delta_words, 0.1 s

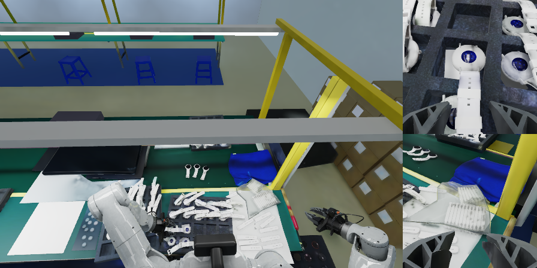R 551 905 357, -41 57 71, 85 -3 52, 32. L -145 1132 343, 66 75 5, 9 -1 -100, 35. Camera 1178, 1 71 71, 100 -1 0

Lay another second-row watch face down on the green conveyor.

R close 1 L right 3 down 3 away 1 tipaway 0 close 6
